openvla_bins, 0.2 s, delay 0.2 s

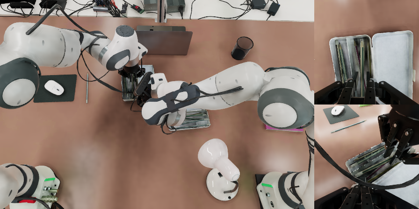R -100 -45 1029, -61 0 79, 45 -82 35, 1. L -128 -137 1071, -2 40 92, 100 -1 2, 20. Camera 965, 1 -39 -92

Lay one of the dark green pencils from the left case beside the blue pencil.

128 128 128 128 128 128 1 127 130 128 128 128 128 0
